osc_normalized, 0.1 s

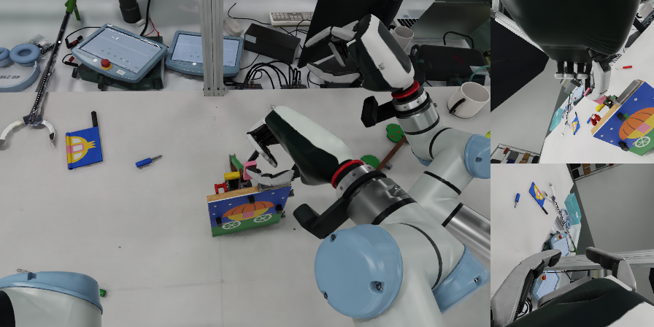R 700 -189 381, 27 92 -27, 34 18 92, 34, tips 26 105 205, 30 152 206, 11 102 144, -14 105 142, -31 108 141. L 505 -60 278, 7 73 -69, 98 9 19, 9, tips -27 107 206, -30 130 207, -15 98 148, 10 103 143, 26 109 141. Camera 189 -13 804, 52 -6 -85, -5 -100 4

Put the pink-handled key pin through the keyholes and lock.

[0.000, 0.000, 0.000, 0.000, 0.000, 0.000, 0.18, 0.000, 0.000, 0.000, 0.000, 0.000, 0.000, 0.000, 0.000, 0.000, 0.000, 0.000, 0.000, 0.000, 0.000, 0.000, -0.001, 0.002, -0.006, 0.000, 0.000, 0.000, 1.00, 0.000, 0.000, 0.000, 0.000, 0.000, 0.000, 0.000, 0.000, 0.000, 0.000, 0.000, 0.000, 0.000, 0.000, 0.000]
